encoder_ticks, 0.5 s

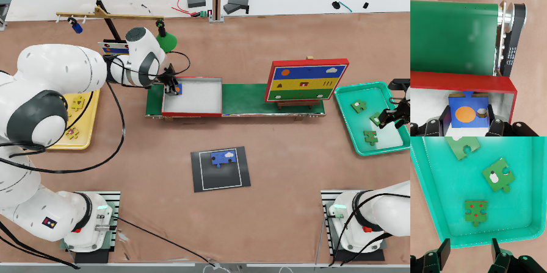R joints 21 -18 -46 -155 -22 129 -5, 305 -667 130, -21 1 -98, -2 -100 -1, 60. L joints -27 23 -4 -119 -19 148 -107, 516 186 93, 1 -21 -98, 100 3 0, 51. Camera -39 29 1042, 32 3 -95, -1 -100 -3
2287,1845,1526,283,1800,3512,1994,60,1737,2310,2006,692,1833,3736,833,51

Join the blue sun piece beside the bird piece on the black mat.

2287,1845,1526,283,1800,3512,1994,61,1737,2305,2005,687,1833,3737,832,10
